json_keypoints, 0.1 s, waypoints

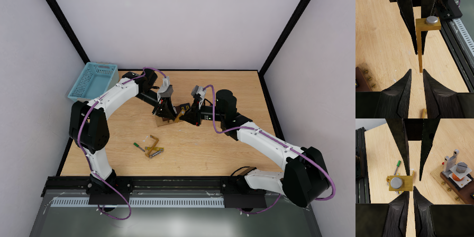R 252 -22 228, 25 95 -21, 93 -29 -23, 5. L 266 13 211, -36 -88 -31, -93 32 18, 16. Camera -119 -3 849, 50 0 -86, 0 -100 0
{"right": {"points": [222.2, -136.0, 252.9, 240.3, -18.8, 230.7, 263.5, -26.2, 224.9]}, "left": {"points": [309.2, 118.7, 248.8, 248.7, 19.2, 214.5, 282.6, 7.5, 208.1]}}

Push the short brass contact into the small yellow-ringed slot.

{"right": {"points": [222.2, -136.0, 252.9, 242.6, -19.5, 230.1, 261.2, -25.4, 225.5]}, "left": {"points": [313.2, 138.7, 251.1, 251.6, 39.3, 218.2, 286.8, 27.3, 210.4]}}
